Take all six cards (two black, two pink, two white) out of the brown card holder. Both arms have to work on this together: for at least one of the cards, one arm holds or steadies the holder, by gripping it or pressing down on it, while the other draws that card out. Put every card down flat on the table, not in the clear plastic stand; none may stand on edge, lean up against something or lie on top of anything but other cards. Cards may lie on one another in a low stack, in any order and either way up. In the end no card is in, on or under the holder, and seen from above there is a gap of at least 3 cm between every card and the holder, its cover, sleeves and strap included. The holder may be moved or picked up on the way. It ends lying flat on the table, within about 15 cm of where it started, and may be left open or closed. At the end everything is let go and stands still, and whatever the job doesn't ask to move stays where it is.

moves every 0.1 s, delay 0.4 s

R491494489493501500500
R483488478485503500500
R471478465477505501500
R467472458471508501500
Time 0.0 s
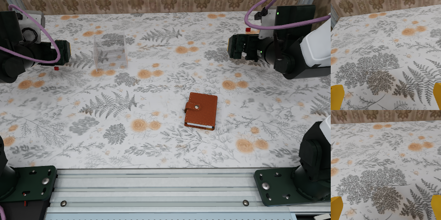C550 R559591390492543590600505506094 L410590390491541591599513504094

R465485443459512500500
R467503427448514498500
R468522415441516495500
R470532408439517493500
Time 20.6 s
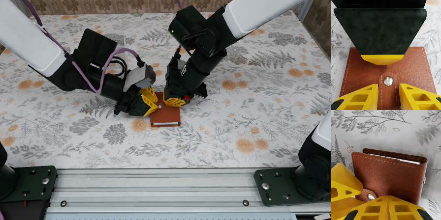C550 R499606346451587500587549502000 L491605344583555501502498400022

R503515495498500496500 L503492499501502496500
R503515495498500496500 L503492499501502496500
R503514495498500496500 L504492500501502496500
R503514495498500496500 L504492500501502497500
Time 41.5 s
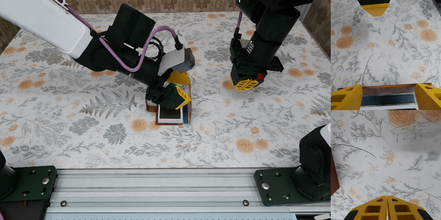C550 R541594346482598499598518502000 L512594343582557498495503400055

L502527507499496508500
L503528507499496507500
L502527505499496506500
L503524505500497505500
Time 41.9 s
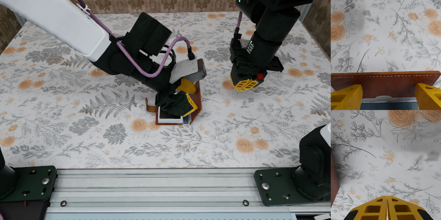C550 R541594346482598500598518502000 L516601343577564498497500400055

L505521507501497504500
L506519508501497503500
L507518508502497503500
L505516508502497503500
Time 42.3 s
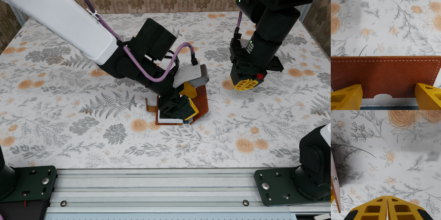C550 R541594346482598500598518502000 L517606342575566497498498400055

L503515508502497503500
L501513508501497503500
L501513509501497503500
L501513508501497503500
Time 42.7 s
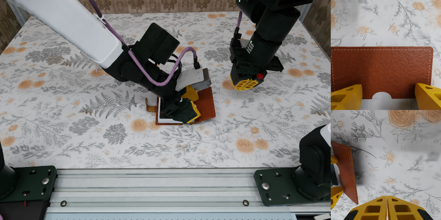C550 R541594346482598500598518502000 L518608342574567497498497400055

L500513508501497503500
L499512506501498503500
L498507505
L499504504
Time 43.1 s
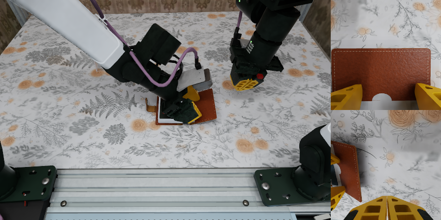C550 R541594346482598500598518502000 L519608343574567497498498400055

L498504502
L498504501
L497504500
L497504500
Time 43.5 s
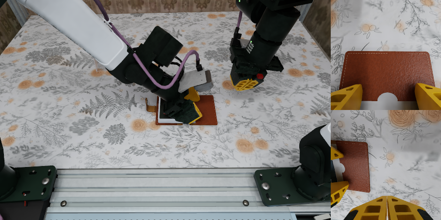C550 R541594346482598500598518502000 L519610344573568499500499400055

L497504500
L498503499
L498503499
L498503499
L498503499
L498503499
L497488498500501499460
L496473498500503497460
L496469496499504497464
L482465496499504494485
L471462497499504491500
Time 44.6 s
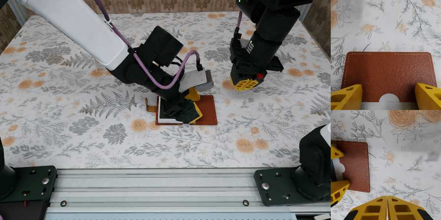C550 R541594346482598500598518502000 L520610345573568500500500400038

L467462498500503489500
L464470496500504487500
L464478493500505485500
L466481492501506484500
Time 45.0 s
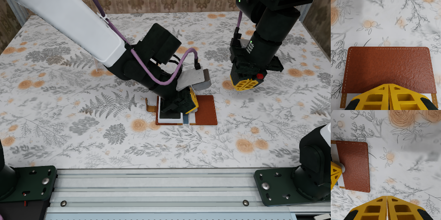C550 R541594346482598500598518502000 L515607345573568499500499400000

R488502499500500497500 L467480494503506482500
R476504499500501496500 L465484493503505482500
R467505499500501495500 L464487491503505482500
R465506500500503494500 L464491491503505482500
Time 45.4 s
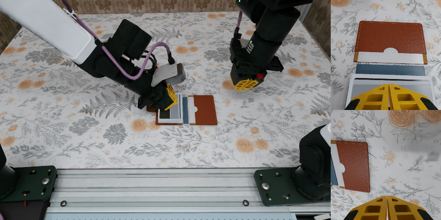C550 R541594346482598500598518502000 L501606346577564499502495400000

R465505502501504493500 L464494490504506483500
R468505502501505493500 L472491492506507482500
R466505502501505493500 L483491492506507485500
R465506501501506492500 L493491491505508488500
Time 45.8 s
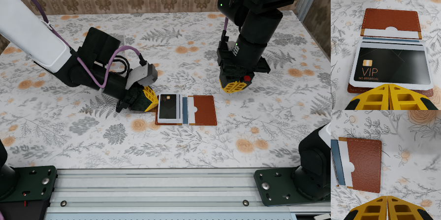C550 R532595345486599498599514504000 L488608345583556499503493400000

R470506500501505493500 L498492491503507492500
R470507498501505492500 L499495491502505494500
R470507498501505492500 L499498492501504495500
R473506498501504492500 L499499492500503495500
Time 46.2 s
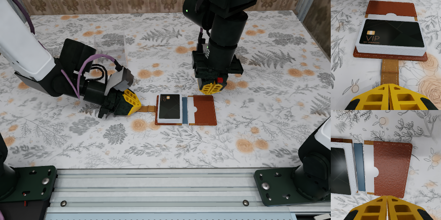C550 R519596346491600498600509502000 L480609346588547500502497400000

R479509496500503493500 L497504491499503496500
R487511495499503493500 L496509491499502498500
R489512496498502494500 L495513491
R495510495498501494500 L495513491
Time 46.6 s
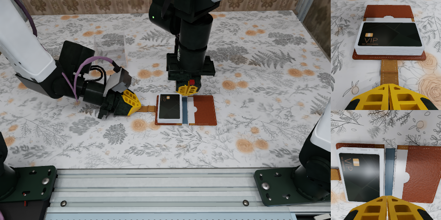C550 R506598346494600501600506501000 L480609346590543499499499400000

R496508495499501495500 L494512491497500503500
R497507495499500495500 L493511491496499504500
R496507495499500496500 L493512491496498505500
R496508495499500496500 L494512491496498505500
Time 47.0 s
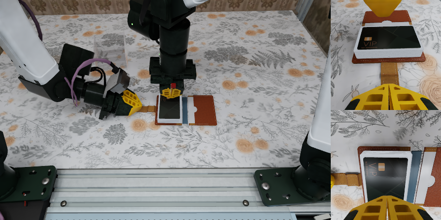C550 R500600347496600500600504498000 L481609346592538497496501400000

R498508495499500495500 L493512490496498505500
R496508496499499496500 L493512491495498505500
R496507497500499496500 L493512491495498505500
R498507496500499496500 L493512491495498505500
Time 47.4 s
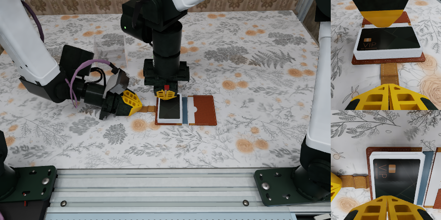C550 R497601346497600500600503498000 L481609346593537496495502400000

R501506496500500496500 L493512491495498505500
R502505497500500496500 L493512491495498505500
R503504497500499496500 L493512491495498505500
R503504498500499496500 L493512491495498505500
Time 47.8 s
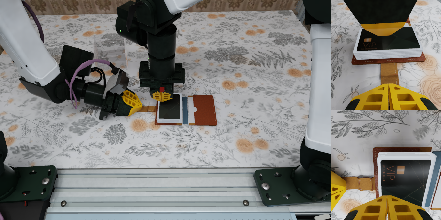C550 R494603346497600500600503497000 L481609346593537497495503400000

R504504497500499496500 L493512491495498505500
R505505496500499496500 L493512491495498505500
R505504496499499497500 L493512491495498505500
R505503497499499497500 L493512491495498505500
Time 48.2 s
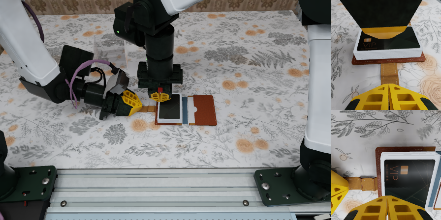C550 R494603346497600500600503497000 L481609346593537496495503400000

R505503497 L493512491495498505500
R505502497 L493512491495498505500
R504501497 L493512490495498505500
R503500498 L494512491495498505500
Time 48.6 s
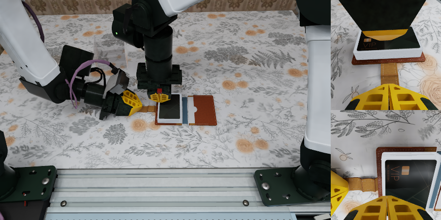C550 R494604346498600501600502498000 L481609346593537496495503400000

R502500498 L493512491495498505500
L493512491495498505500
L493512491495498506500
L493512491495498506500
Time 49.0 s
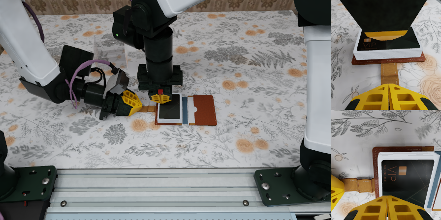C550 R494604346500600500600500498000 L481609346593537496495503400000

R500506499 L493512491495498505500
R500512498 L493511492495498505500
R500516498 L493511491495498505500
R498518500 L493512491495498506500
R495513503 L493512491495498506500
R493507504502501503500 L493512491495498506500
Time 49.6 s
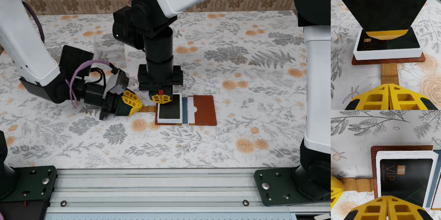C550 R495604345501600499600499498000 L481609346593537496495503400000

R498506504502501503500 L493511491495498505500
R502506504502501503500 L493511492495498505500
R502506504502501503500 L493511492495498505500
R505506503502501503500 L493512491495498505500
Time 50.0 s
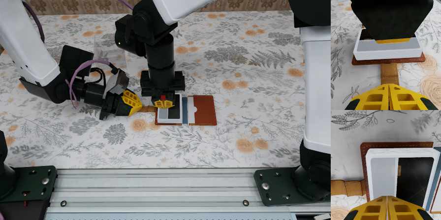C550 R496607344503600498600497498000 L481609346593537496495503400000

R508506502 L493512491495498506500
R510507502 L493512490495498506500
R512507501 L493512490495498506500
R515507501 L493511491495498505500
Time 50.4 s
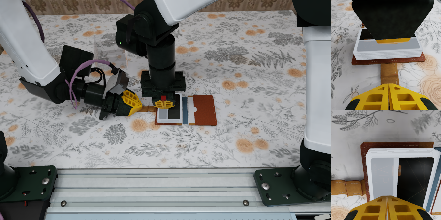C550 R496607344502600499600498498000 L481609346593537496495503400000

R517507500 L493511492495498505500
R516507500 L493512491495498505500
R514507500 L493512491495498506500
R513507500498500498500 L493512491495498506500
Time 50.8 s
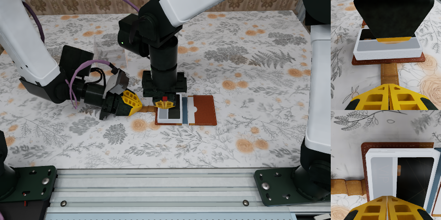C550 R497607344499600501600501498000 L481609346593537496495503400000

R513506500498500498500 L493512491495498506500
R513506500498500498500 L493511492495498505500
R513507500498501498500 L493511492495498505500
R513507500498501498500 L493511492495498505500
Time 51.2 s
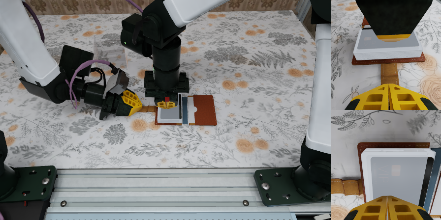C550 R498607344498600502600502498000 L481609346593537496495503400000

R513507500498501498500 L493511491495498505500
R513507500498501498500 L494511491495498505500
R513506500498501498500 L493512491495498506500
R513507500498501497500 L493512491495498506500
R513506500498501498500 L493512491495498506500
R513507500498501497500 L493511491495498505500
R515506500498501498500 L493511492495498505500
R518506500498501498500 L493511492495498505500
R521506500498501497500 L493512491495498506500
R522507500498501497500 L493512491495498506500
R519507500498501497500 L493512491495498505500
R517507500498501497500 L493511492495498505500
R516507500498501497500 L493511491495498505500
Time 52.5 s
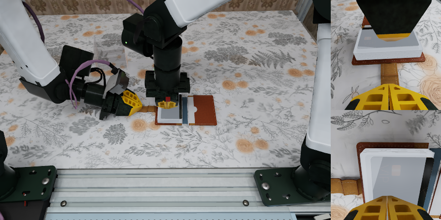C550 R499607344498600502600502498000 L481609346593537496495503400000

R516506499498501497500 L493512490495498506500
R515506500498501497500 L493512491495498506500
R515506500498501497500 L493512491495498506500
R515506500498501497500 L493512491495498506500
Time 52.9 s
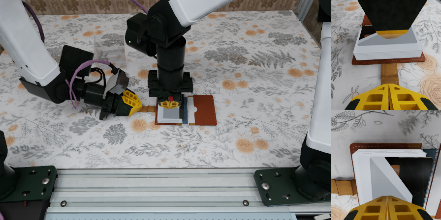C550 R500607344498600502600503498000 L481609346593537496495503400000

R515506500498501497500 L493511491495498505500
R514506499498501497500 L493511492495498505500
R512506499498500497500 L493511492495498505500
R511506499499500496500 L493512491495498505500
R510506499499500496500 L493511491495498505500
R510506499499501496500 L493512491495498506500
R510506498499501496500 L493512491495498506500
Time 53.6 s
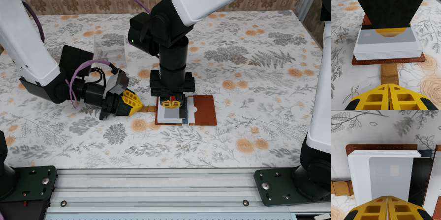C550 R501607344497600501600503498000 L481609346593537496495503400000

R510506499499501496500 L493512491495498506500
R510506499499501496500 L493511491495498505500
R510506499499501496500 L493511491495498505500
R510506499499501496500 L493511491495498505500
R510506499499501496500 L493512491495498506500
R510506499499501496500 L493512491495498506500
R509499499499501496500 L493512491495498506500
R508492500499501496500 L493511491495498505500
R509485500499501496540 L493511492495498505500
R509479501499500497540 L493511492495498505500
R506479503500488498540 L493512491495498506500
R499478505501475501540 L493512491495498506500
R497478507501457502540 L493511491495498505500
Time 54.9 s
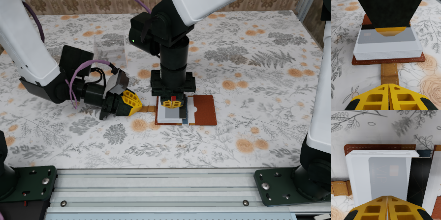C550 R502607344499600500600501498013 L481609346593537496495503400000

R496478509500444503528 L493511492495498505500
R497481509500430502512 L493511491495498505500
R498484509499421502505 L493512491495498506500
R499488508499420502500 L493512491495498506500
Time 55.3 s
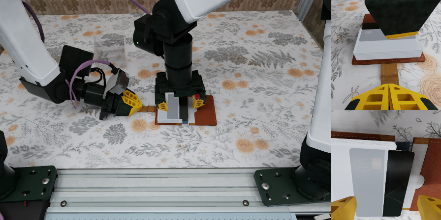C550 R507606342507600495599494516081 L481609346593537496495503400000

R498491508499422502500 L493512491495498506500
R498494507499431502500 L493511491495498505500
R498496506499440502500 L493511492495498505500
R494494506501459503500 L493511492495498505500
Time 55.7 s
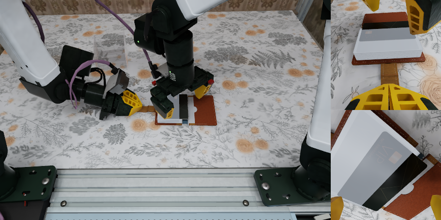C550 R509605343511599496567495574093 L481609346593537496495503400000

R489492508503475505500 L493512491495498506500
R487490508504487506500 L493512491495498506500
R486490508504493507500 L493512491495498505500
R486490508504496507500 L493511491495498505500
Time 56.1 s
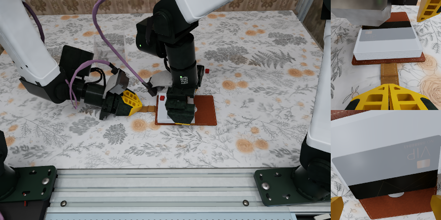C550 R512606343516599498519500598093 L481609346593537496495503400000

R486490508504498507500 L493511491495498505500
R486490507504499507500 L493512491495498506500
R488491506504500506500 L493512491495498506500
R490493505503500505500 L493512491495498506500
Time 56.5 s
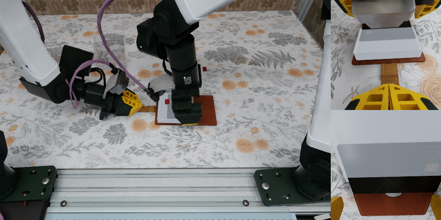C550 R513607343517599499504501600093 L481609346593537496495503400000

R492496503501500503500 L493511491495498505500
R494498501 L493511492495498505500
R496499500 L493511491495498505500
R499501498 L493512491495498506500
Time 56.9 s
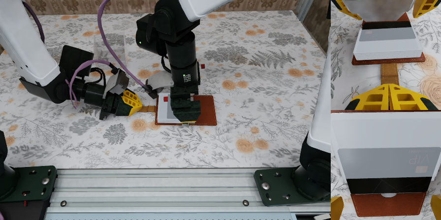C550 R511605344513599502503498600093 L481609346593537496495503400000

R500501498 L493512491495498506500
R500501498 L493512491495498506500
R500502498 L493511491495498505500
R500502498 L493511492495498505500
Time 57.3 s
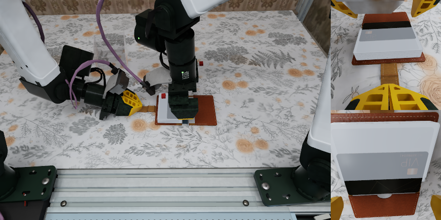C550 R510604346511599503503496600093 L481609346593537496495503400000

L493511492495498505500
L493512491495498506500
L493512491495498506500
L493512491495498505500
L493511491495498505500
R501505499 L493511491495498505500
R500508499498500498500 L493512491495498506500
R500509500498500498500 L493512491495498506500
R500512500497500497500 L493512491495498506500
R500513500497500497500 L493511491495498505500
R500513500497500497500 L493511492495498505500
R500510500498500498500 L493511491495498505500
R500507500 L493512491495498506500
R500505500 L493512491495498506500
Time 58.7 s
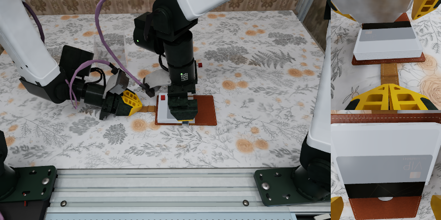C550 R510605345512599502502497600093 L481609346593537496495503400000

R500505500 L493512491495498506500
R500505500499500499495 L493511491495498505500
R500505500499500499495 L493511492495498505500
R500504500499500499494 L493511491495498505500
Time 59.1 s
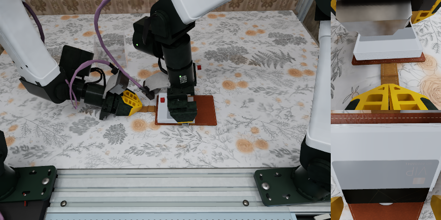C550 R510607345514599501502499600093 L481609346593537496495503400000

R500503500499500499494 L493512491495498506500
R499501501500500500494 L493512491495498506500
R500500501500500500494 L493512491495498506500
R500500500500500500495 L493511492495498505500
R500500500500500500495 L493511492495498505500
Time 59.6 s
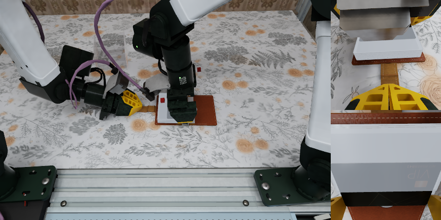C550 R510608345515599500502499600085 L481609346593537496495503400000

R500500500500500500507 L493511492495498505500
L494511491495498505500
L494511491495498505500
L493512491495498506500
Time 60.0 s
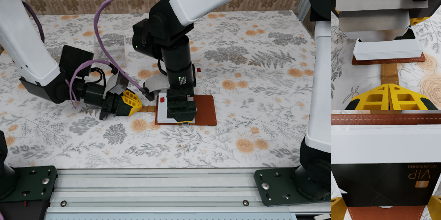C550 R510608345515599500502499600084 L481609346593537496495503400000

L493512491495498506500
L493512491495498506500
L493511491495498505500
L493511492495498505500
L493511492495498505500
L493512491495498506500
L493512491495498506500
L493512491495498506500
L493511492495498505500
R505499500 L493511492495498505500
R510499500 L493511492495498505500
R523498499 L493511491495498505500
R535496498 L493511491495498505500
R552490497 L493512491495498506500
R561483498 L493512490495498506500
R563482501 L493512491495498506500
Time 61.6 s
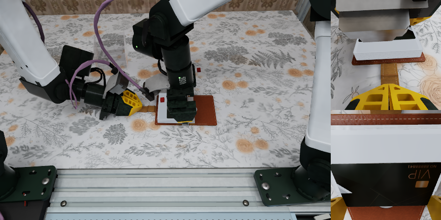C550 R510608345514599500502499600084 L481609346593536496495503400000

R563483503 L493511491495498505500
R565487502501497498500 L493511492495498505500
R566490501500496498500 L493511491495498506500
R564500499500495497500 L493512491495498506500
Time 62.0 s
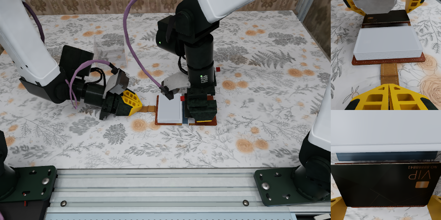C550 R525606345513599499505501600085 L481609346593536496495503400000

R562509496500495497500 L493512491495498505500
R545515494501494497500 L493511492495498505500
R529516497502494497500 L493511492495498505500
R515512502504494498500 L493512491495498506500
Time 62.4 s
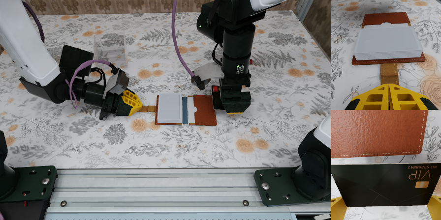C550 R544603347511599498508501600085 L481609346593536496495503400000

R509509503505496498500 L493512491495498506500
R509507501503498498500 L493512491495498506500
R510506498502499497500 L493511491495498505500
R510504497501499497500 L493511492495498505500
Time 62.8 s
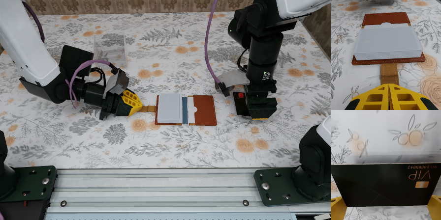C550 R554608346512599496505504600085 L481609346593536496495503400000

R510504495500500496500 L493511491495498505500
R510503494500500496514 L493512491495498506500
R511503494500500496509 L493512491495498506500
R511503494499500496506 L493512491495498506500
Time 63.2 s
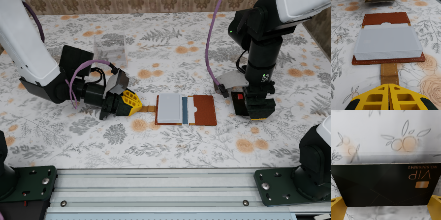C550 R553610347511599500502500600084 L481609346593536496495503400000

R509502495500500497500 L493511491495498505500
R506499499 L493511492495498505500
R503499499 L493511492495498505500
R500487500 L493512491495498506500
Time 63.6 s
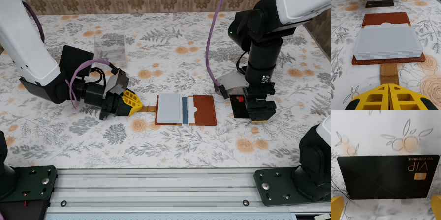C550 R554610347511599500502500600093 L481609346593536496495503400000

R499476500 L493512491495498506500
R487473499502525502495 L493512491495498505500
R475474499503549503495 L493511491495498505500
R461477498503570505494 L493511491495498505500
